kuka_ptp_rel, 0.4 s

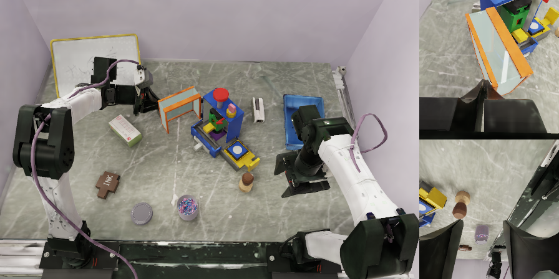R joints 9 71 61 -81 1 87, 171 -244 147, -2 -2 -100, -98 -21 2, 63. L joints -7 114 77 -12 66 46, 434 111 135, 18 -95 -27, -98 -18 -1, 0. Camera -175 -14 938, 52 -3 -86, 1 -100 4

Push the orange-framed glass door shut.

R: GRIP(63.6)
L: PTP_REL {A1 -0.91, A2 -3.53, A3 -5.59, A4 5.65, A5 -2.11, A6 -4.00}
